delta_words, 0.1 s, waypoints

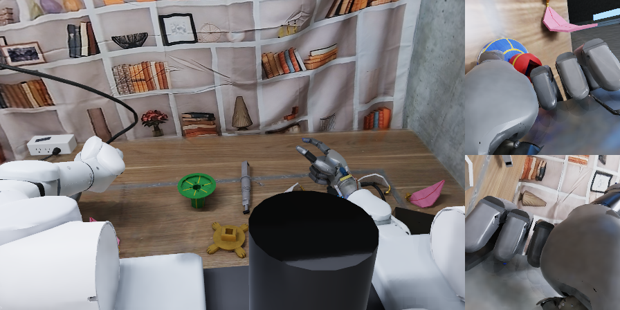R 191 627 885, -92 -16 36, -28 -38 -88, 96, tips -46 -118 228, -46 -234 226, -7 -148 128, 12 -151 122, 32 -151 116. L -496 766 761, -41 76 -50, -77 0 64, 53, tips -47 138 234, -48 202 233, -12 147 136, 10 149 133, 29 151 125. Camera 813, 0 59 81, 100 0 0

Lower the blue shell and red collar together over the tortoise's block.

L right 0 cw 1 tipright 1 close 1t500499500i500501500
